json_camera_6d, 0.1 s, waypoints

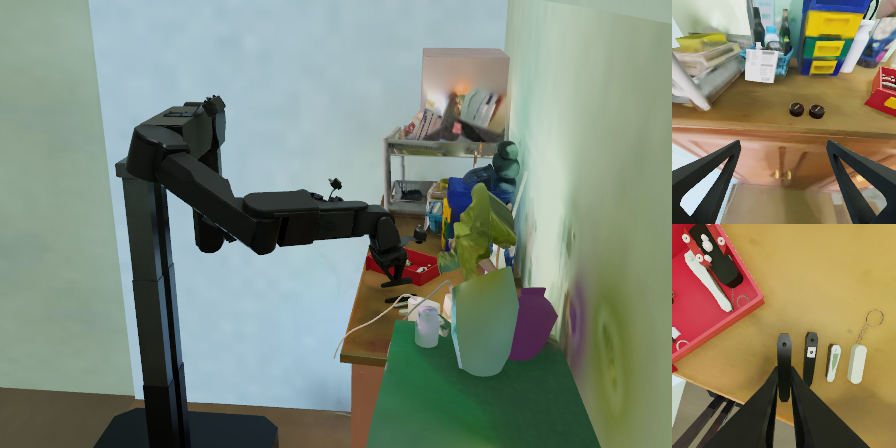R 148 137 1712, 26 87 42, 30 34 -89, 13. L 51 -13 2133, 93 36 4, -8 32 -94, 99. Camera 761, 0 -94 -34
{"right": {"position": [0.148, 0.137, 1.712], "rotation": [0.918, -0.358, 0.173, 0.301, 0.342, -0.890], "gripper": 0.013}, "left": {"position": [0.051, -0.013, 2.133], "rotation": [0.350, -0.878, -0.326, -0.077, 0.320, -0.944], "gripper": 0.099}}

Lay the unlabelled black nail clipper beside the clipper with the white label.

{"right": {"position": [0.147, 0.157, 1.716], "rotation": [0.926, -0.339, 0.169, 0.287, 0.336, -0.897], "gripper": 0.000}, "left": {"position": [0.051, -0.013, 2.133], "rotation": [0.350, -0.878, -0.326, -0.077, 0.320, -0.944], "gripper": 0.099}}
